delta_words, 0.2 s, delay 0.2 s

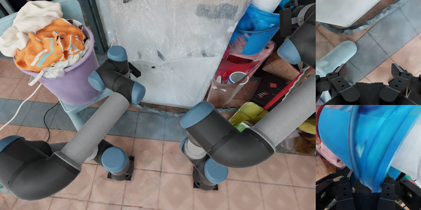R 542 428 686, 13 58 81, -32 -75 58, 43. L -159 784 536, -1 100 -1, 68 0 -73, 85. Camera 1089, 2 86 51, 100 -2 0

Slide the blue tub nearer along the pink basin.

R right 0 tipaway 0 close 43 L right 0
